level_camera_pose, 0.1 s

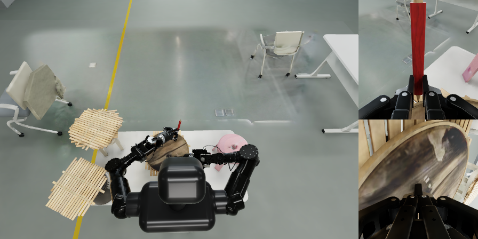R -17 1145 390, -69 69 23, -72 -68 -12, 0. L 2 1117 597, 64 42 64, 70 -1 -71, 13. Camera 1431, 1 85 52, 100 -2 0
R496786347431569523428432488000 L501779399564542564570499429013

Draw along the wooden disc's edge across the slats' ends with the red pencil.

R497788347432570523427433488000 L494780402561543567575498433000
